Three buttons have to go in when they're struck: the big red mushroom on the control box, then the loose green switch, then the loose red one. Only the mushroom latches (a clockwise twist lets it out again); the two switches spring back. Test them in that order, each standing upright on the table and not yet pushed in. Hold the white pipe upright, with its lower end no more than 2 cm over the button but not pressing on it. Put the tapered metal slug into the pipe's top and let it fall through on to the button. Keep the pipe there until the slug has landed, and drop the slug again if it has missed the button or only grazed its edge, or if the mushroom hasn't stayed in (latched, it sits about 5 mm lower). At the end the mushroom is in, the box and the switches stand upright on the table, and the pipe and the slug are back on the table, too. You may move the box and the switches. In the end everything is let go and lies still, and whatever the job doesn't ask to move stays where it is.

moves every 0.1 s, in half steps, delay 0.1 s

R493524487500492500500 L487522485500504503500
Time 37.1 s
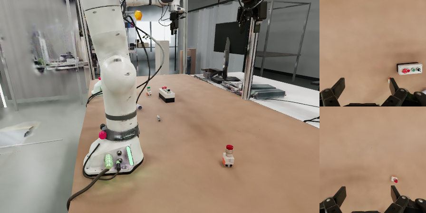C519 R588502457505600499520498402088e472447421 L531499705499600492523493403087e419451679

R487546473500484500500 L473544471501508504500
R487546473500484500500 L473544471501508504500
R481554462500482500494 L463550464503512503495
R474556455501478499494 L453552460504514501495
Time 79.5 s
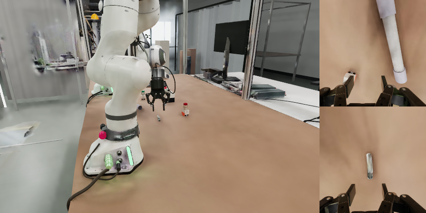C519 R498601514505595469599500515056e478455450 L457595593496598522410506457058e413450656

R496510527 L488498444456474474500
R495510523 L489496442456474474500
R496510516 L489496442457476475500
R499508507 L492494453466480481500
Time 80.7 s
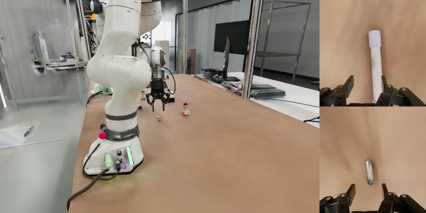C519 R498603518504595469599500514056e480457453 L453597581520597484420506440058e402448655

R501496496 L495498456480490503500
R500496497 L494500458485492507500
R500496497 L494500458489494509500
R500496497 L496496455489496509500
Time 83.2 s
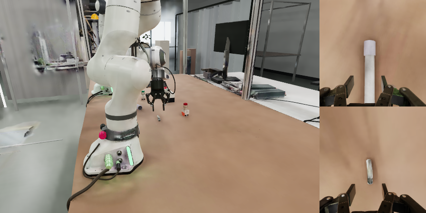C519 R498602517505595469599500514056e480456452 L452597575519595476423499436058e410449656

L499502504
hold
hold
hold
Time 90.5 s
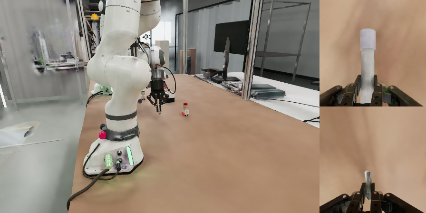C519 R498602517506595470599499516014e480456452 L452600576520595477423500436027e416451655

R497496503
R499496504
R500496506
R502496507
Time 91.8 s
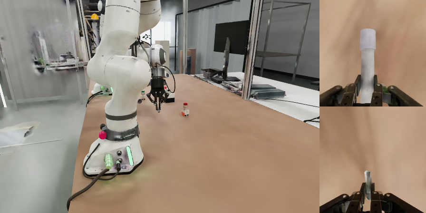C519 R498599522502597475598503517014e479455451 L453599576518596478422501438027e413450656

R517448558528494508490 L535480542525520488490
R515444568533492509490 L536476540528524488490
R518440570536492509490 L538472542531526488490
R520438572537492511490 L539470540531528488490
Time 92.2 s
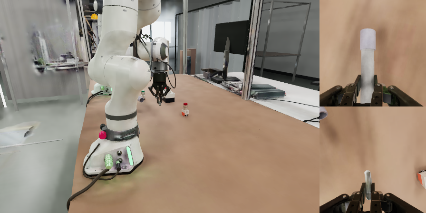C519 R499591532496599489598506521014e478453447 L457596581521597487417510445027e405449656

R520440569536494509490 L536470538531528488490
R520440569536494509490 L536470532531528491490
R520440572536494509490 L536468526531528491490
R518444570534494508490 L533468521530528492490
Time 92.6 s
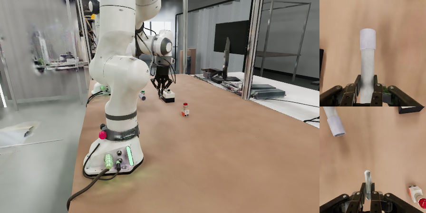C519 R501581543489599507596509526014e476452443 L462593588525597499412522458027e398448656

R520442572536494509490 L533468518530528492490
R520442572536494509490 L534468519532530492490
R521444568534494508490 L534468519532530492490
R524444567534494508490 L537468519532530492490
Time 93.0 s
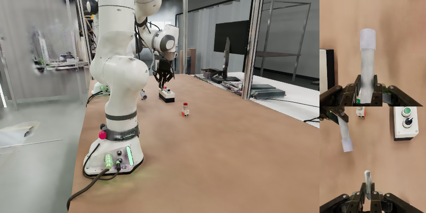C519 R502572554482595524594510532014e476451442 L466590593529595509409530471027e395447656

R524442570536494509490 L540468519534532491490
R522446566533496509490 L539468518531530491490
R525446569534496511490 L539468518531530491490
R524446573534496511490 L541466520534532491490
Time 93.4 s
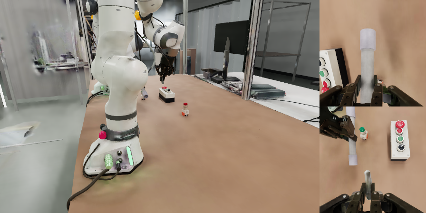C519 R503563564475588540592510537014e476451442 L470587596534592518408536487027e394447656

R525452572533496509490 L541468520532530492490
R525452575531496511490 L541466520532530492490
R525454580534496514490 L544466520532530492490
R525460577531494514490 L543466519532530492490
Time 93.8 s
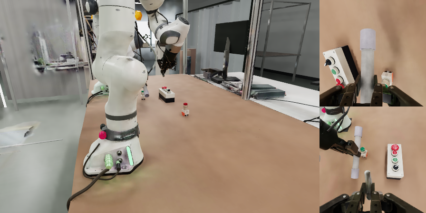C519 R505552574469578555591507542014e478452442 L474584600540588526409541503027e393447656

R528460580533494515490 L544466520532530492490
R530460582531494516490 L544466520534530491490
R530460582531496516490 L544466520532530492490
R530458584531496516490 L546464519532530492490
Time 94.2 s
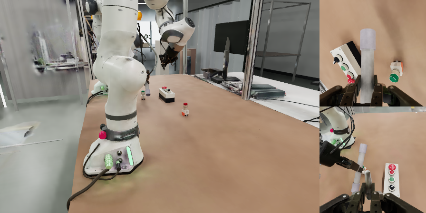C519 R506543584462565566588505547014e482454445 L478581604547582532412543520027e393447656

R531456586533494515490 L547464520532530492490
R530458584533494515490 L547464520532528490490
R531456586531496516490 L547464520534530491490
R533458587531496516490 L547464520534530491490
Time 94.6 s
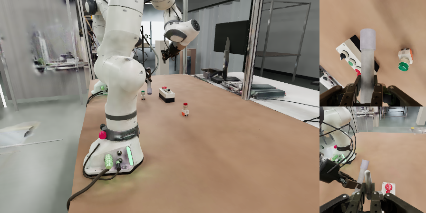C519 R508534594455550574586502551014e488457448 L482578608554575537417542536027e393447655

R533460584531496516490 L546464519532530492490
R533464581529496516490 L550460526537532491490
R532468576527496515490 L553458532541536489490
R529486556517498511490 L554456539545538488490
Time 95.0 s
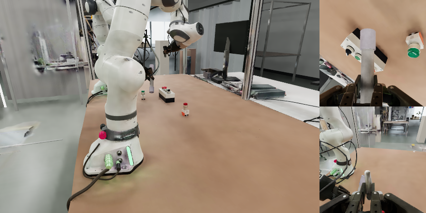C519 R509525605449535579584499554014e494461452 L488574612563567540425539553027e392447655

R525502538509500508490 L554454541545538488490
R520514522503502506490 L556452543548538488490
R517518514 L557450541548538488490
R514520511 L559448543548540488490
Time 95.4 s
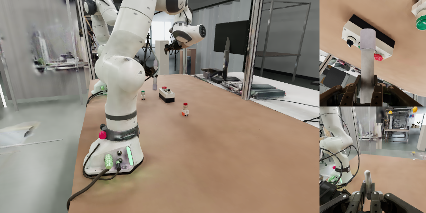C519 R511522608448531580583498555014e498464454 L494569618573555540438530572027e390448655

R514520508 L559448543546540486490
R514520508 L559448546546538486490
R513516507 L559448546545538488490
R509510506 L544460529534528494490
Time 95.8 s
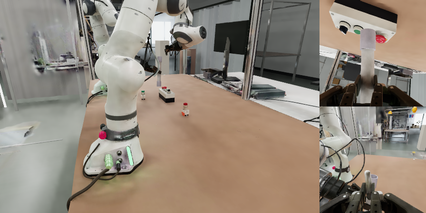C519 R512524609448530580584500555014e499465455 L502563625584540537454517587027e387448655

R504502504 L540466525530526495490
L540468519527526495490
R499498499 L540470519527526495490
R497500497 L533476515521518498490
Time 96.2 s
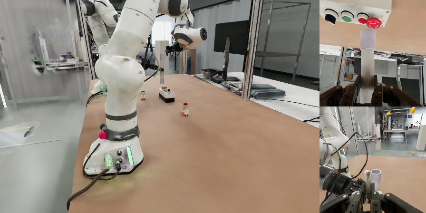C519 R513525610448529580584500554014e500466456 L507559630589533532464507593027e385448655

R499502496 L521492507514514500490
R497502494 L517502497510510501490
R497502494 L515510493507510501490
R497502494 L514514491506508500490
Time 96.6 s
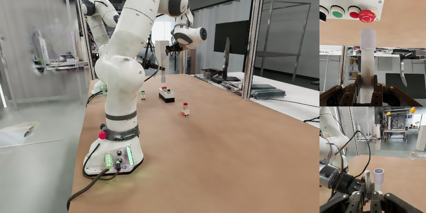C519 R513525610448529580584500554014e500466456 L508559632590531531467502594027e384448655

R497502494 L515518490506506500490
R497502494 L515522490503506500490
R497502494 L517526486
R497502494 L518526484
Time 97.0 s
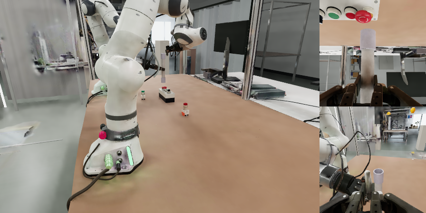C519 R513525610448529580584500554014e500466456 L508560633591530530468500595027e385448655

R497502494 L518522484
R497502494 L517518483
R497502494 L518514481
R499502496 L518512481
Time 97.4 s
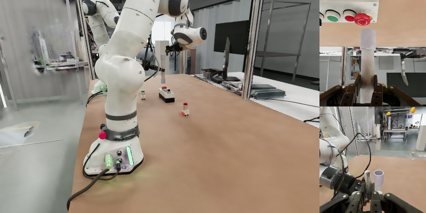C519 R513524610448529580584500554014e500466456 L508561633590530530468500595027e387448655

R499502496 L518512481
R500502497 L517514483
R501502499 L512518484
R501502499 L508518489
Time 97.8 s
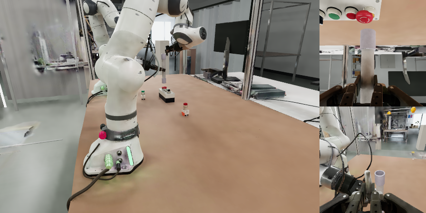C519 R512525610448530580584499554014e499465455 L510561631591529529470500595027e389448655

R503502500 L504514496
L500508500
hold
L497494503
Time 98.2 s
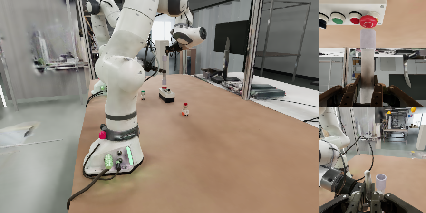C519 R512525609448530580584499554014e499465455 L510563630591531529470501595027e393447656

L497492503
L497492503
L497492503
L497492503
L497492503
L497492503
L497492503
R495498526 L499498501
R490496551 L499502499
R486492575 L499506499
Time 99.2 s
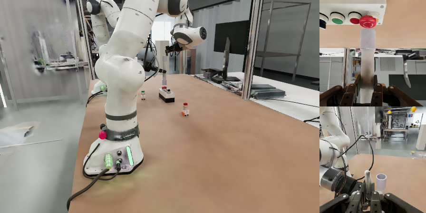C519 R512525610448531580584499555014e499466456 L510563631591531529470501595027e393447656

R487492591 L499510499
R493494593501502504490 L499512499
R501500582503502506490 L497516497
R508504572502502507490 L496518499
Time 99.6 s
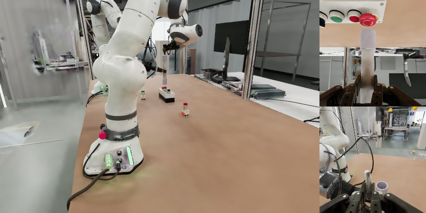C519 R508523619448533579583498555014e499469461 L511562631591530529470500595027e393447656

R511506561502504507490 L494518497
R511506555503504506490 L494518497
R509506551503504506490 L496518496
R508504547503502506490 L496518496
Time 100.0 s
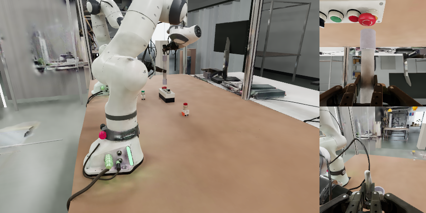C519 R508524624448532579584498555014e500473465 L511563631591529529470500595027e394447656

R508508541 L496518496
R509514539 L497516494
R509518537 L499512496
R510514532 L501506496
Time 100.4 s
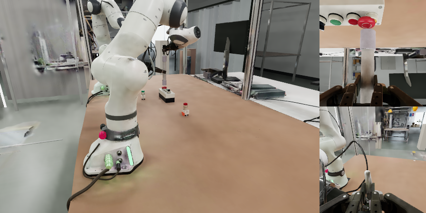C519 R507525626448532579583499555014e501475467 L510565631591530529470500595027e395447656

R510510530 L503502497
R510506527 L503496497
R510504524 L503494497
R509502522 L503494497
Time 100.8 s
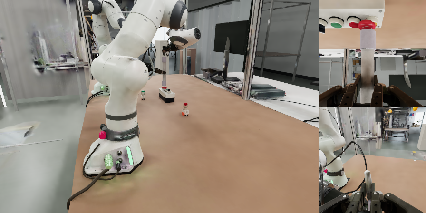C519 R507526627448531579583499555014e501476468 L510565631591530529470500595027e396447656

R509504522 L503496497
R509504520 L503496500
R506504514
R503502508
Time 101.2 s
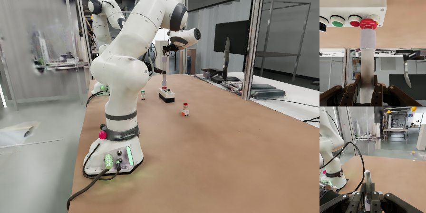C519 R508526630448530580584500554014e502478469 L510565630591530528470501595027e396447656

hold
R500496500
R497496497
R499496496
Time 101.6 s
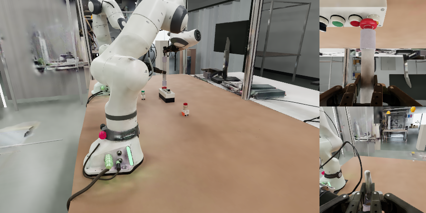C519 R509526631448530580584500554014e502479470 L510565630591530528470501595027e396447656

R497498494
R497498494
R497498494
R497498494
R497498494
R497498494
R497500494
R497500494
R497500494
R497502494
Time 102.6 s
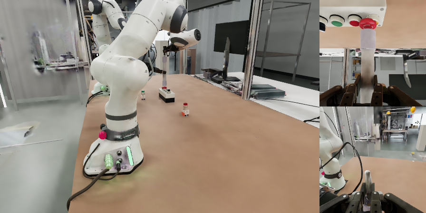C519 R509526631448530580584500554014e502479470 L510565631591530529470501595027e396447656

R499502496
R499504496
R500502497
hold
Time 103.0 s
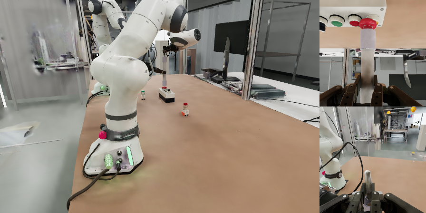C519 R508526630448530580584500554014e502479470 L510565630591530529470501595027e396447656

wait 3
R503508500
R503516500
R501516501
R501518501
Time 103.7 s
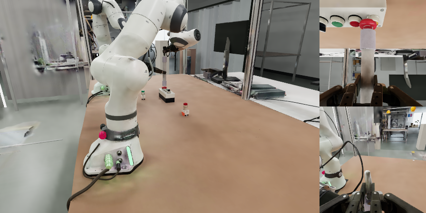C519 R508527630448531580584500554014e502478470 L510565630591531529470501595027e396447656

R501518504
R501520504
R503518506
R503516506
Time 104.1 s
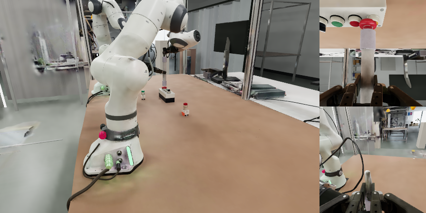C519 R508529629449532580584501554014e502478470 L510565630591530529470501595027e396447656

R503516508
R504512510504500499528
R504510510506500500528
R504506510506498500528
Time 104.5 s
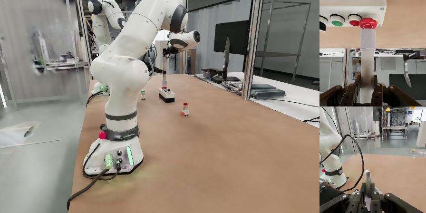C519 R508531629449532580584502553025e502478470 L510565630591530528470500595027e396447656

R503506511506498500518
R503506511506498500505
R502506510506498500500
R503506511506498500500
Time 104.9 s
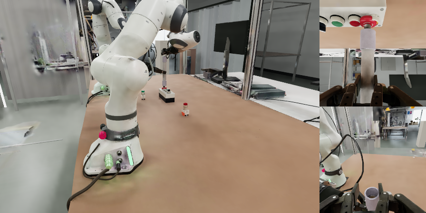C519 R508531629449532580584501554043e502479470 L510565630591531528470500595027e396447656

R503504511
R503500511
R502494510
R502492507
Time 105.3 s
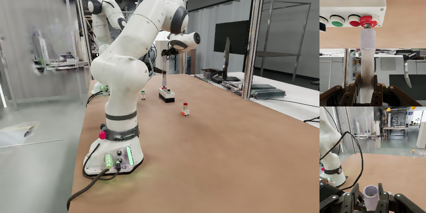C519 R508532630449531580584500554043e503480471 L510565630591531528470500595027e396447656

R500492503
R499494501
R499496499
hold
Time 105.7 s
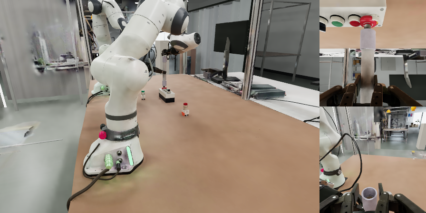C519 R509531631448530580584500554043e503481471 L510565630591531528470500595027e396447656

hold
hold
hold
R515496473500500500508
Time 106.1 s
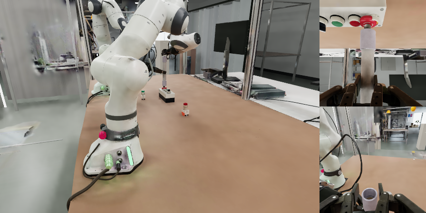C519 R509531631448530580584500554043e504480471 L510565630591531528470500595027e396447656

R530490449500500500508
R541508429499500499518
R542530413496500496511
R532542415493500496510
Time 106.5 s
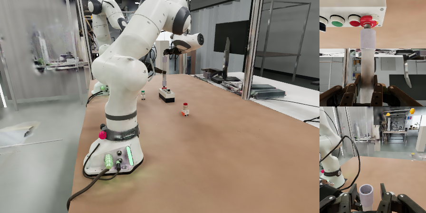C519 R515531626448527581584500554060e506480468 L510565630591530528470500595027e396447656

R510564435491500494500 L500494500
R494580458491500494500 L499488499
R481594473491500494500 L499484499
R483574483491500494500 L499486499
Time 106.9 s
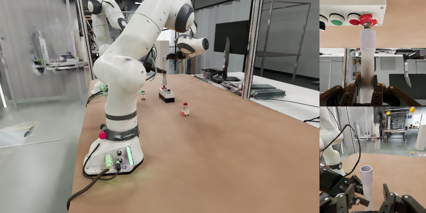C519 R518541619448529580584500555061e508479465 L511563631591529529470501595027e395447656

R491582492493502496500 L496488499
R496588496493504496500 L493488499
R496600499493504496500 L493488499
R496582499493502496500 L491490497
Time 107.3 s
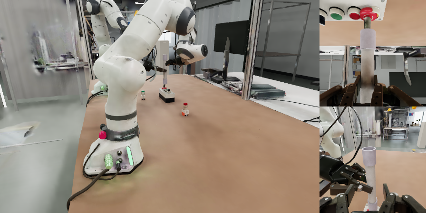C519 R517552618448531579584500555061e510482467 L511561631592529528470501595027e392447656

R494584500493502496500 L491490497
R497586503494502494500 L490488496
R497596506493504493500 L489488497
R499576507494504494500 L490492499
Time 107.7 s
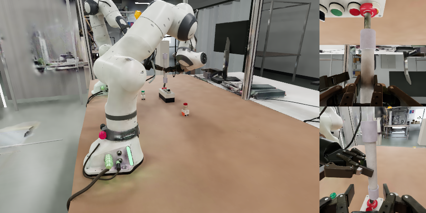C519 R516564617448533579583500555061e512486469 L512559631591529529470501595027e389448655

R499582510494504494500 L490490499
R500584514494502494500 L490490499
R502596516494502494500 L490488499
R491594533494502494500 L490484499
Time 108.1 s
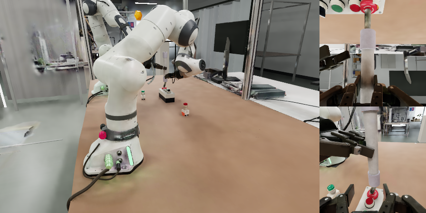C519 R515575617448534578584501555061e514492472 L512556631592529528470501595027e386448655

R482584544493502493500 L490484499
R478568551494502492500 L489484497
R477546553494502492500 L489492497
R481530548494500492500 L489498497
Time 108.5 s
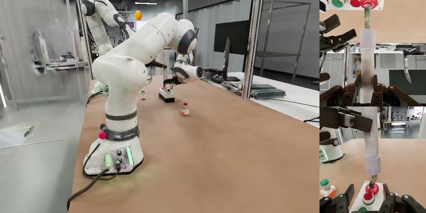C519 R512584623448534579584502554061e513499476 L512553630592528528470501595027e382448655

R485520541496500493500 L489504500
R492516534494500494500 L489508500
R493516527493502493500 L490510502
R496518521491502494500 L490508499
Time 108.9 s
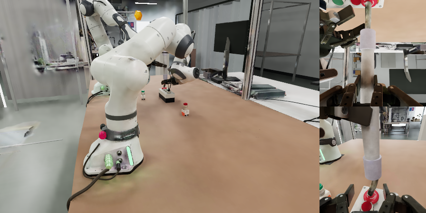C519 R509585628449533579584500554061e511503480 L511553630592529528470501595027e381448655

R495518520491502494500 L493506499
R492518520490500496500 L496502499
R490518521490500496500
R493520519490500496500
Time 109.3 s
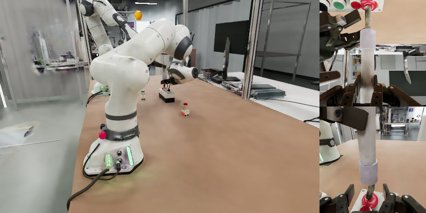C519 R508584630449533580584500554061e510505481 L510554630591530528470501595027e380448655

R496520513489500495500
R499520507490500493500
R501518504490500493500
R500518503490500493500
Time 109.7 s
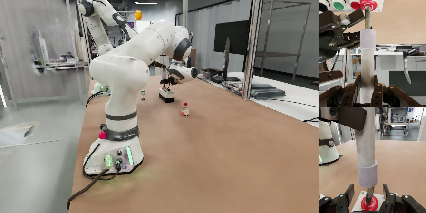C519 R508585631449533580584500554061e509506482 L510554630591530529470500595027e380448655

R500518503490500493500
R497514503491500497500
R497508503493500499500
R499504501
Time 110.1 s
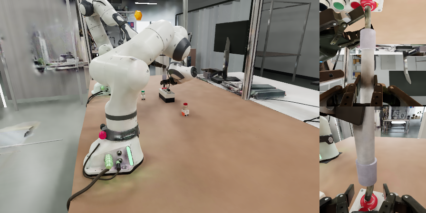C519 R507587632450537578584500554061e508506483 L510554630591530529470500595027e380448655

hold
hold
R503500497
hold
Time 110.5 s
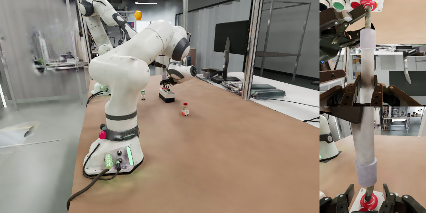C519 R507587632450538578584500554061e508506483 L510554630591530529470500595027e380448655

hold
hold
R500498500501500501460
R501498499501500501460
R501498499501500501460
